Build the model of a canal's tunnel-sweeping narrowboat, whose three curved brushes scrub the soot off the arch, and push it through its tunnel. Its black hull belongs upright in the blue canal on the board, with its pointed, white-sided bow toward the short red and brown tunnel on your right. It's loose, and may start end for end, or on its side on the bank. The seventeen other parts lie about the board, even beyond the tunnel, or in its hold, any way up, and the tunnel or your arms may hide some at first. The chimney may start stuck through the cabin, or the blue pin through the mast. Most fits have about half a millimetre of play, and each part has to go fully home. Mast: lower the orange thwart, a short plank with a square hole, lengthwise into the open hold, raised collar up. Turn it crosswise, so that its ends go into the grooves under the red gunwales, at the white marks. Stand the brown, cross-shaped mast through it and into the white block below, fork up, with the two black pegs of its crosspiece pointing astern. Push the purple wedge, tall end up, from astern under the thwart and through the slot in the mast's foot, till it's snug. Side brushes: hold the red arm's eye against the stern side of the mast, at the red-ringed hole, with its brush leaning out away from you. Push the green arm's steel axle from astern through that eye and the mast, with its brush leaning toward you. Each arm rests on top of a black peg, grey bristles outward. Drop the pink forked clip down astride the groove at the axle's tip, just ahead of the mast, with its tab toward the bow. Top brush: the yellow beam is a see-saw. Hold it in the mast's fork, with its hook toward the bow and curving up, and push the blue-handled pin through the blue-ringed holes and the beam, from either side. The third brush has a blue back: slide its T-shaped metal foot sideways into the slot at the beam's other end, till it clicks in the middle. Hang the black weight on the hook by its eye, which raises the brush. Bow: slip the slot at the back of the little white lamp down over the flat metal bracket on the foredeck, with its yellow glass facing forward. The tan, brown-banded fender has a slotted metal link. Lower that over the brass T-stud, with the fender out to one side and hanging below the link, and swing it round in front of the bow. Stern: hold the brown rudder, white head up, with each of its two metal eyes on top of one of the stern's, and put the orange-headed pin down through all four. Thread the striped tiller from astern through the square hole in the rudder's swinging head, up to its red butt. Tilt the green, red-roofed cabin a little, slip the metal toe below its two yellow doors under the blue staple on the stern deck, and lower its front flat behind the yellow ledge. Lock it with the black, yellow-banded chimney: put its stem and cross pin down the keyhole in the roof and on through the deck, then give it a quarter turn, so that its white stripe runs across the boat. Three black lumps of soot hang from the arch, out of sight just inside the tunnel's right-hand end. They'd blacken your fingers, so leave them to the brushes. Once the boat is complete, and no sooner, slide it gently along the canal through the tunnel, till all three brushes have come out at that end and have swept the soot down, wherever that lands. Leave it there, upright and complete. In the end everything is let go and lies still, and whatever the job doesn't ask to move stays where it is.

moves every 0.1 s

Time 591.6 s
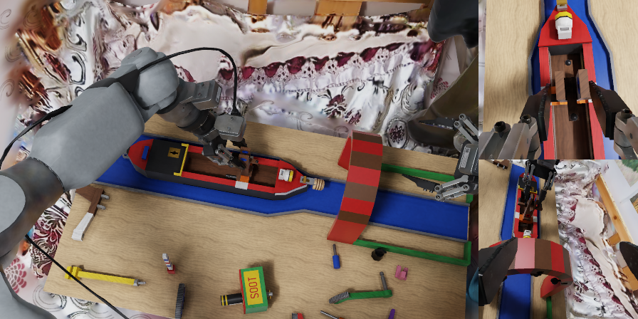C566 R571707346427549548528458586089e657672226 L509765366549587490481500402035e422675301

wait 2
L498496500
L495492501
L492486503
L489482505
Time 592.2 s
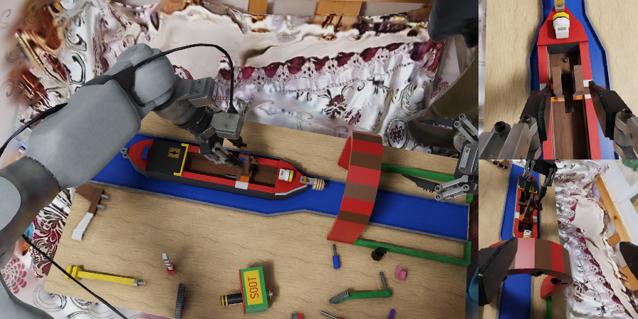C566 R571707346427549548528458586089e657672226 L507762366549587489480499402035e421674300

L491482505
L492484505
L496491504
L498496503
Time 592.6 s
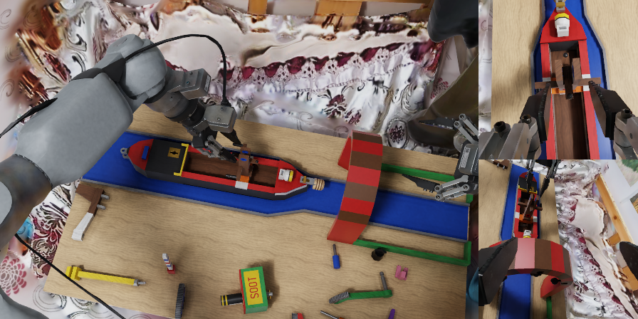C566 R571707346427549548528458586089e657672226 L504758367549587490480499402035e420671299

L500498502
L500498501
L500498501
L500498502
L500498501
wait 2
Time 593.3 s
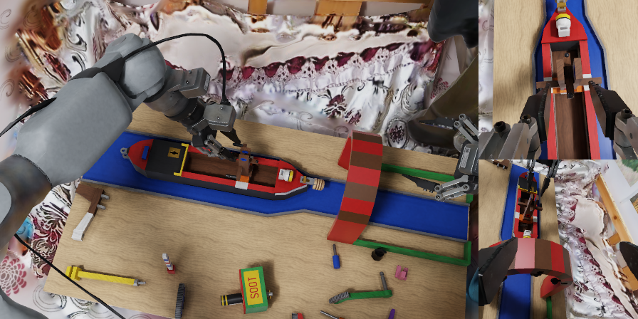C566 R571707346427549548528458586089e657672226 L504757367549587490481500402035e419671299

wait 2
R501506500502499496500 L497494501499499499500
R502513500503498492500 L493489502499498498500
R501519499505497488500 L482481505501492495500
R502523498506496485500 L474477505501487493500
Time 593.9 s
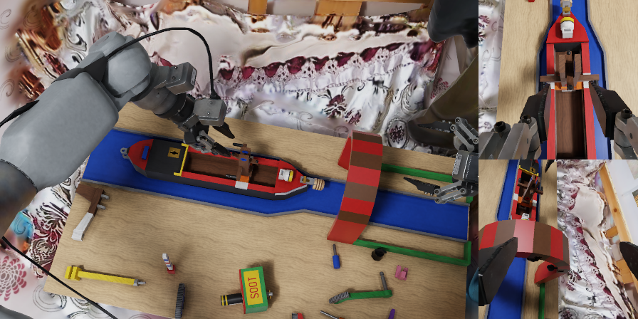C566 R573713347434556549519450584089e657672226 L499752369554584494488500401035e415671295

R500515497504496490500 L480484502501491495500
R499512496503496492500 L481487499501493495516
R501515496504495489500 L476486498500491494516
R500515495504495489500 L468487502500489494511
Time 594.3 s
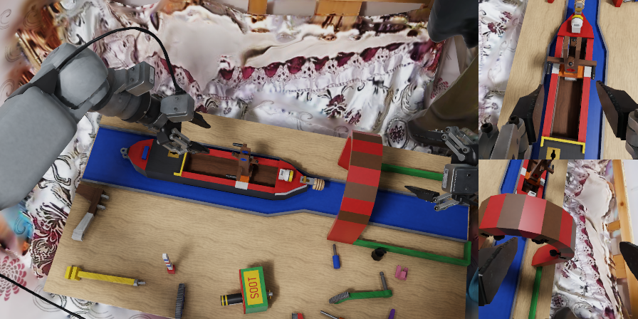C566 R574719346440563549506443582089e657671227 L489746369561579503502502400049e403671286

R499514494505494490500 L471488500501491494522
R499515493505494490500 L469489499501491494520
R499515493504494491500 L465490500500490494514
R498514492504493491492 L465491500500491494521e479512472
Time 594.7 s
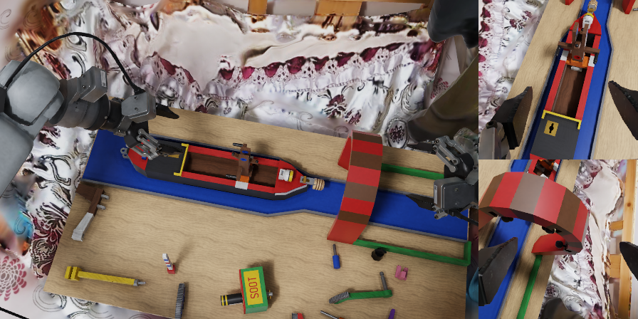C566 R575725344445568549491437577088e657671227 L476741369566574512516502401071e394672275

R498514491505493490492 L465493500501491494518e480513472
R497514490504493490494 L466494499500491494513
R496513490504492491492 L466494498500491495506
R497513489504491491494 L465494499500491495500
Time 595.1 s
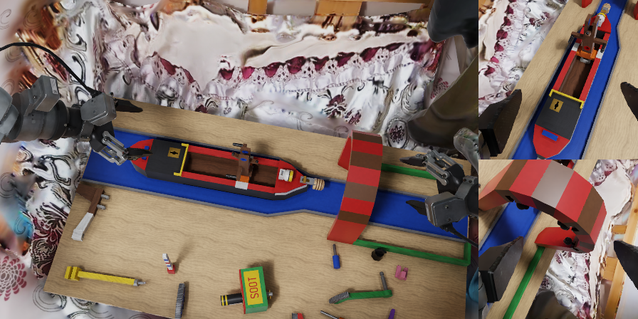C566 R575731341450572549474434570079e657672226 L462737369570568522529501404087e387675264

R496514489504492491495 L465495499500491494500
R496514488503492492492 L464496500500490494500
R494514487503490492493 L462496500501489494500e489509473
R496514487503491492495 L463496500501489494500e490509474
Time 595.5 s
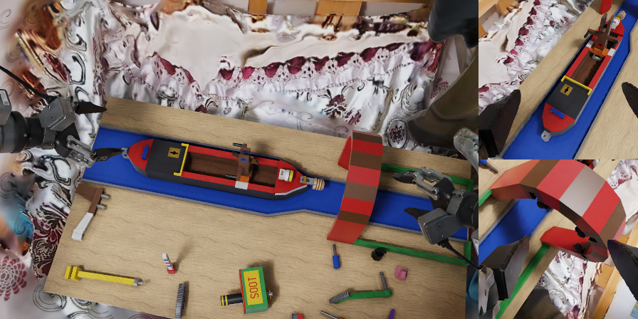C566 R574736337454575547457435562071e657672226 L447734369572561533542499409088e383677253

R494514485504490491492 L465496499500489493500
R493515484504488491493 L465495499500488493500
R493513486502490493495 L469497500500490495500
R493514484502489492492 L477498499500492496500
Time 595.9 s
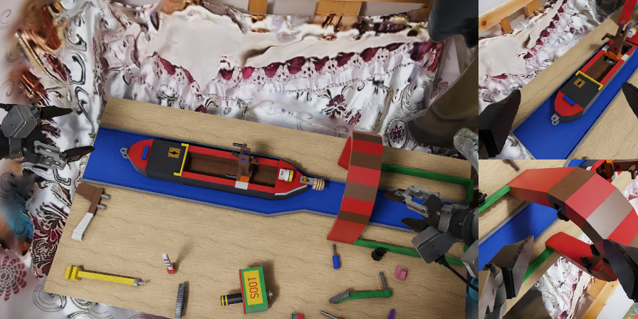C566 R572741332456578545441438551063e657673225 L434732368571555544555495417088e380678244

R491517480504486490492 L482497500500492495500
R489519476504484490488 L489500499500495497500
R489519476503484491491 L497503498
R489519476502483491487 L502502499
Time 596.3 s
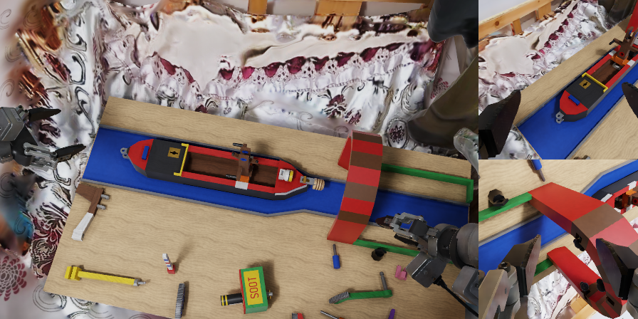C566 R570748323459582540423445532050e657673225 L430731368571552548560493420089e380679241

R488519475502483491491
R489518474502483491490
R489518473501483491493
R490518474500482492500
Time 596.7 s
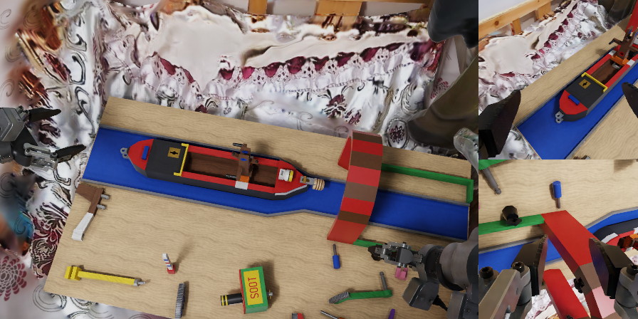C566 R567755314461586533411456510039e657672227 L430731368571552548560493420089e380679241

R490518473500482492500
R492518474500482492500
R492518473500482492500
R494518474500482492500
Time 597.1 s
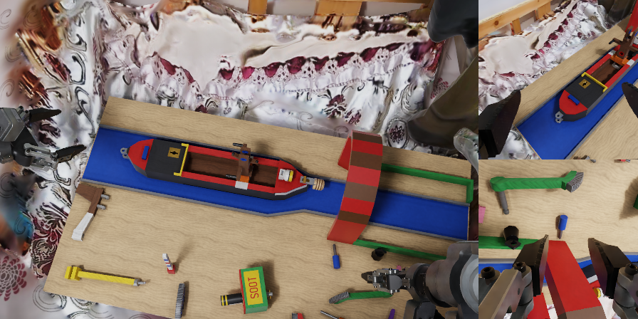C566 R565762305465590525407467485038e657670231 L431731368571552548560493420089e380679241

R494517473499482493500
R495516474498482493500
R496516475498482493500
R498515476498482492500
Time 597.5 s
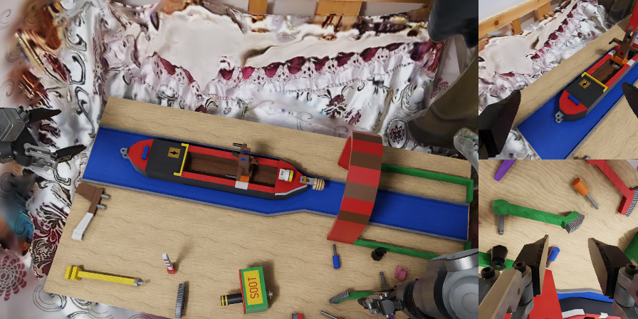C566 R564768296469594516410477462038e655665237 L431731368571552548560493420089e380679241

R499515476498482492500e492476524
R501514478498481493500e489472526
R504512480498482493500
R505511482498482492500
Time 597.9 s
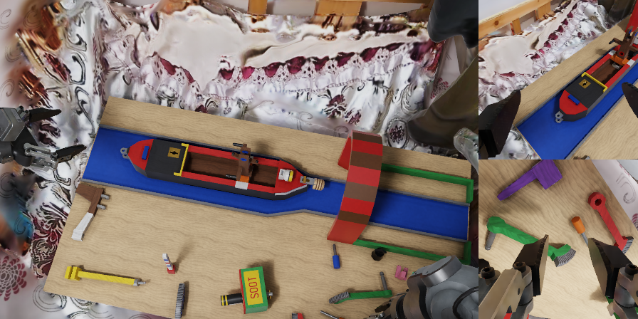C566 R565774288477597507421486440038e651657247 L431731368571552548560493420089e380679241

R504511483498482492500e483474530
R505510485498482493500e479470532
R509509488498482492500
R510507491498483492500
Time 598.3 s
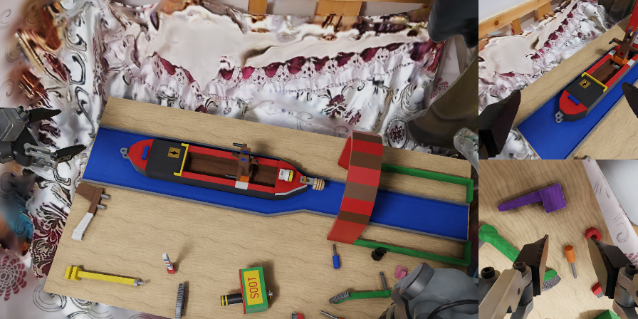C566 R567777283487599500439492421038e643647258 L431731368571552548560493420089e380679241

R509506493498484493500
R505504496499490496500e475475523
R506504497499491496500e472473522
R509502500499490495500
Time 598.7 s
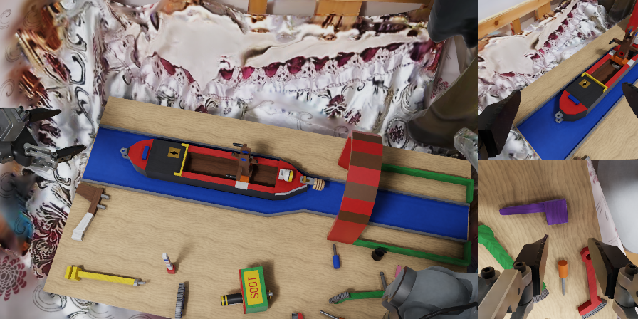C566 R570779281494600497452494412038e634638267 L431731368571552548560493420089e380679241

R508502501499490495500
R506502500499493496500e474480516
R504503500499494497500e469478518
R507504501500494497500
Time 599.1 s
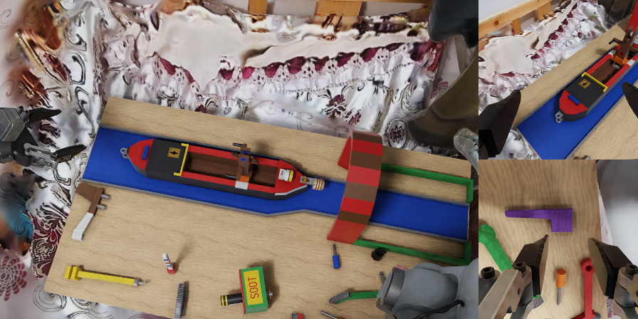C566 R572780282499600496462496408038e625632273 L431731368571552548560493420089e380679241

R505504501500496498500
R502502499e482490509
Re484489507
R502500501
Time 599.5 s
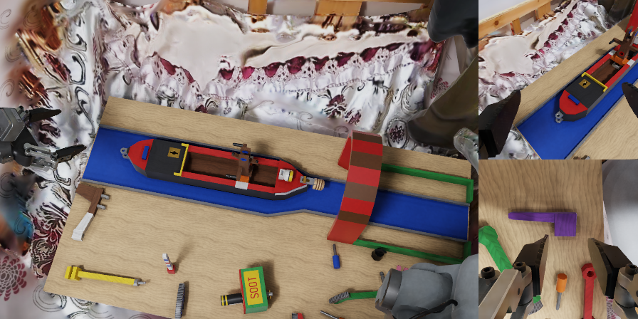C566 R573781282501600496464496407038e620629275 L431731368571552548560493420089e380679241

hold
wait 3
R500504500
R501509500
R500512500e477496517
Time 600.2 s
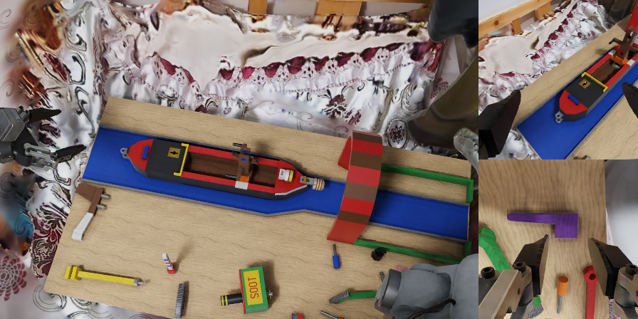C566 R572783282500600496464496407038e619630277 L431731368571552548560493420089e380679241

R501512500e471493518
R504510499
R502509498
R500506499e488499508
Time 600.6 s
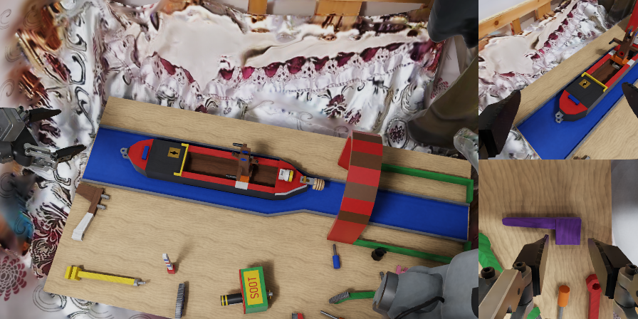C566 R573787282500600496464496407038e612630282 L431731368571552548560493420089e380679241

R500505499e485497508
R502506499
R501507499
R500507499
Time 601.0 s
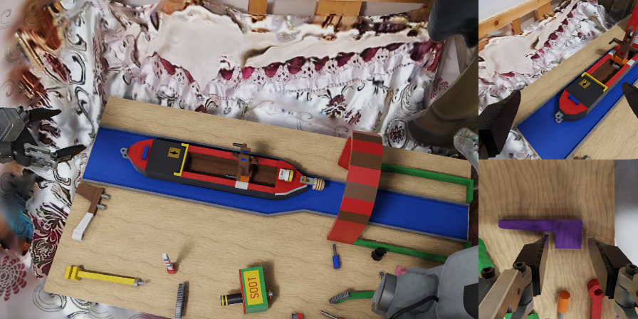C566 R573789282501600496464496407038e608630284 L431731368571552548560493420089e380679241

R500504500500500500462
R500501500500499500462
R499500500500499500474
R499500499500500500478
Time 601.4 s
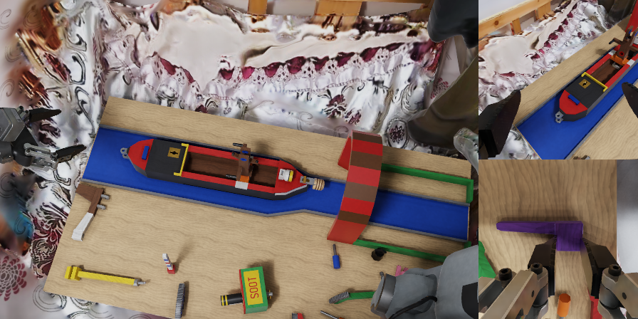C566 R573789282501600496465496407023e608631285 L431731368571552548560493420089e380679241

R499500499500500500478
R499500499500500501478
hold
Re496498501
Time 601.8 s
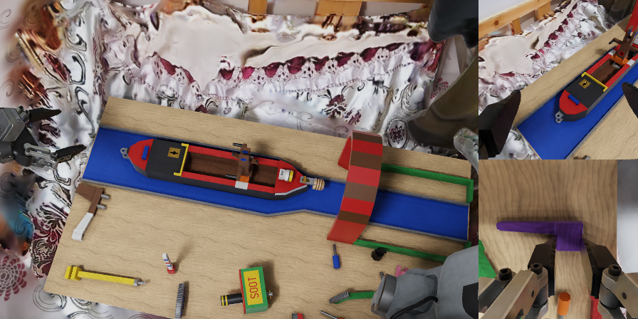C566 R573789282500600496465496407023e608631285 L431731368571552548560493420089e380679241

Re495498501
hold
hold
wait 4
R500493500 L508501496497502498500
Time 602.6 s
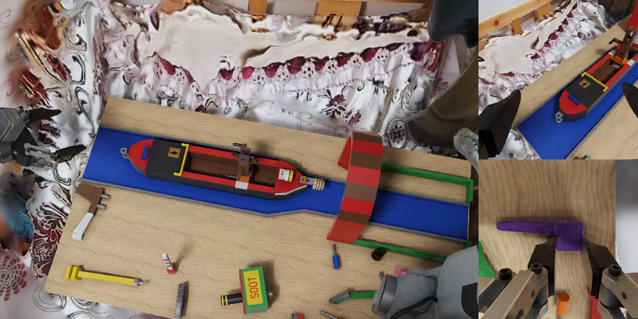C566 R573789282500600496464496407023e607629284 L431731368571552547559492420089e380679242

R499486500 L516502492493504496500
R498478504503501500490 L525503486491506494500
R496474506506502500490 L530503483490506494500
R495474506508503501490 L530504483490506495500
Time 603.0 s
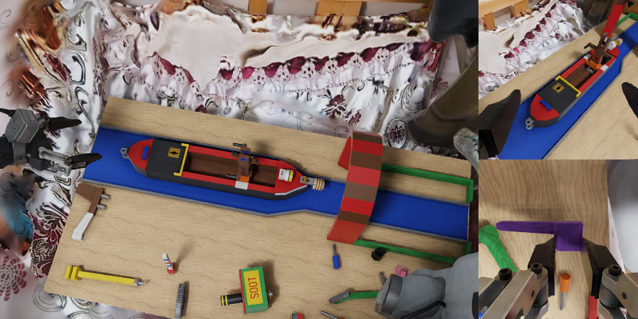C566 R572781283500600501462500407023e608622278 L441733363578551535552478418089e381679245

R487474510509503501490 L533503482491506495475
R481474515509504501490e491480484 L533503481491505495475
R478473519510503501490e487480485 L534504480491506494481
R486482514507501500490 L523502487495504496495
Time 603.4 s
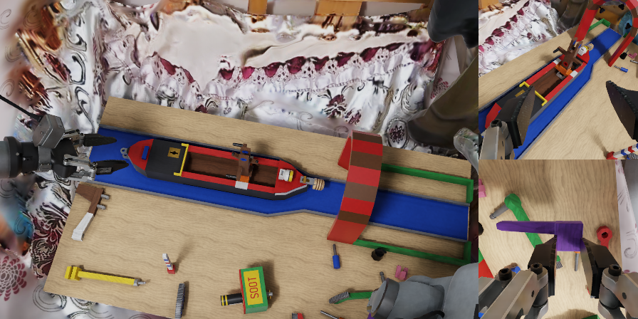C566 R565771288499599512457511411023e606615271 L453734356584549524544464417064e381680248

R484484514506501500490 L522503487495504497478e501508503
R479482519507502501490 L527502484493504496479e501509504
R474480523509502501490 L534501481492505495485
R482486516506501501490 L523500487495504497500
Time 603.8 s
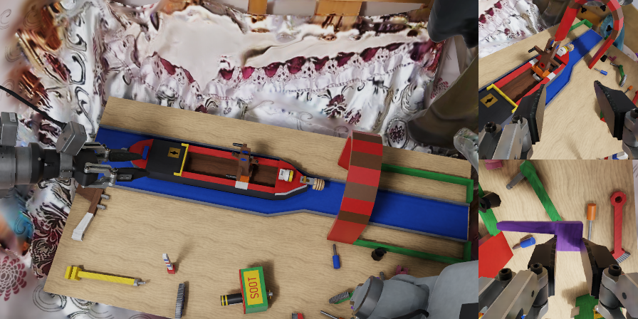C566 R558765294499598521453518414023e601612270 L464735351588546515537455419044e382682250

R481487516506500501490 L523501487496504497481
R478485521507502500490 L528501484494504496481
R472482525508502500490 L534503480492505495486
R480487518506501501490e500504505 L523502486495504497500
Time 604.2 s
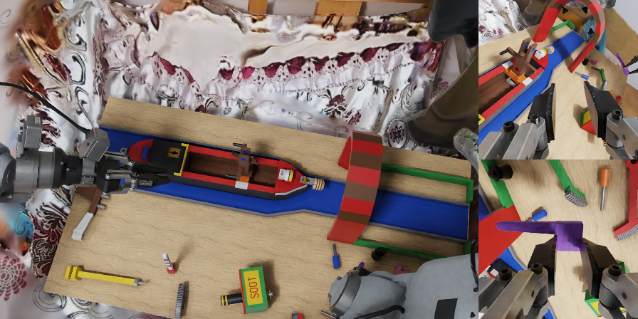C566 R550759301499596529451525417023e595609270 L474736345591542506530447421026e383683253

R480487519506501501490e505507507 L522503487495504497500
R476487519506502501490 L528502485493504496500
R471484525507502501490 L534504481492505496500
R480489517505501501490e497506509 L523503486495504497500
